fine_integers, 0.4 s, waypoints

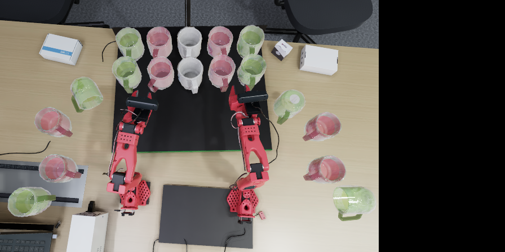R 345 -145 152, 89 13 -44, -14 99 1, 36. L 290 162 182, 84 -9 -53, -12 -99 -1, 35. Camera 2 0 919, 25 1 -97, 6 -100 0
34535,-14510,15178,-1395,20214,1021,3591,29048,16218,18166,26989,-1667,15034,3500

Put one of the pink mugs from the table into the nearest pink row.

27816,-29089,14024,3293,20153,-1802,3566,29057,16406,18289,26985,-1666,15041,3570
